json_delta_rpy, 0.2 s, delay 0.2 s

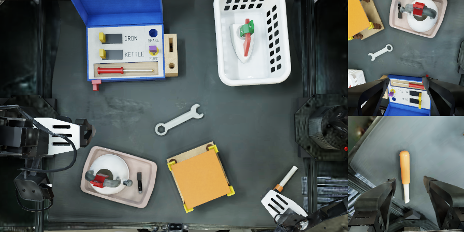R -215 -291 74, -1 -2 -100, 65 76 -2, 46. L -7 209 280, -1 -25 -97, 1 97 -25, 54. Camera 0 -2 857, 4 1 -100, 0 -100 -1

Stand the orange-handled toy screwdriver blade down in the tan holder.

{"right": {"position": {"x": 0.0, "y": -0.2, "z": 0.5}, "rotation": {"roll": 0.0, "pitch": -0.1, "yaw": 0.0}, "grip": 0.70}}
